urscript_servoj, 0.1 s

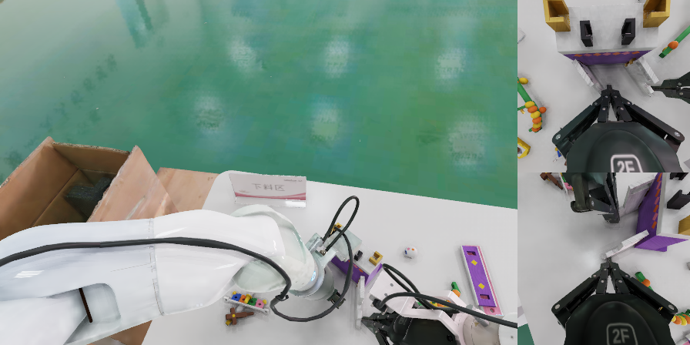R joints 67 -63 -59 66 -105 -58 44, 427 -47 24, 16 48 -86, 92 -38 -4, 0. L joints -82 76 85 -70 127 61 -119, 476 43 25, 29 -18 -94, -52 -85 0, 0. Camera 226 41 719, 59 27 -76, 29 -95 -12
servoj([1.1720, -1.1061, -1.0312, 1.1462, -1.8257, -1.0061, 0.7620]) # right
rq_move(255) # right
servoj([-1.4281, 1.3270, 1.4817, -1.2280, 2.2132, 1.0670, -2.0812]) # left
rq_move(255) # left

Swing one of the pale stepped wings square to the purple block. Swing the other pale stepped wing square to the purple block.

servoj([1.1684, -1.1404, -1.0495, 1.1823, -1.8770, -0.9985, 0.8358]) # right
servoj([-1.4245, 1.2655, 1.4809, -1.2653, 2.1989, 1.0559, -2.0556]) # left
